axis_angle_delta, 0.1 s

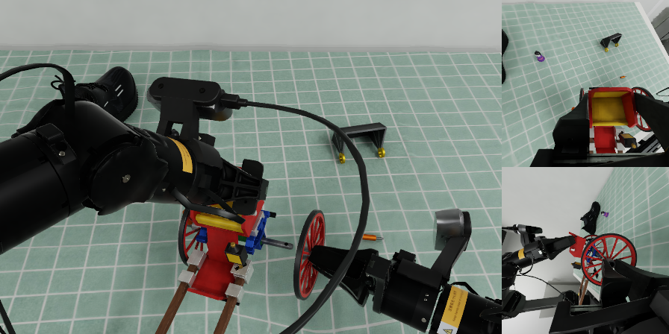R 226 -39 140, 52 83 -19, 14 -31 -94, 17. L 292 76 203, 47 -36 -80, -36 -91 20, 72. Camera 12 52 577, 63 -1 -77, -1 -100 1

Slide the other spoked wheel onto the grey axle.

right position: 0.0 0.5 0.5; rotation: 0.62 -0.64 0.45 1.6; gripper: 0.0
left position: 0.0 0.0 0.0; gripper: 3.1
